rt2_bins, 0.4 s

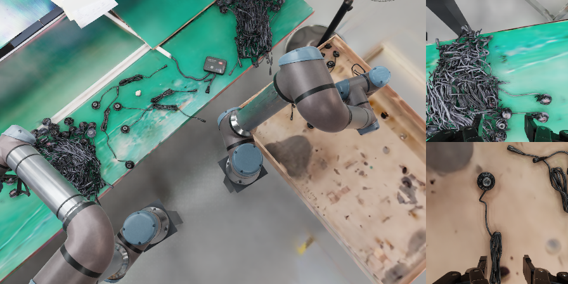R -5 -796 152, 0 0 -100, 94 -34 0, 48. L 408 519 396, -1 0 -100, 0 100 0, 56. Camera -97 -16 1508, 19 -12 -97, -53 -85 0

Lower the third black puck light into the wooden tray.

0 190 197 151 128 128 139 114 128 128 128 128 128 128 93
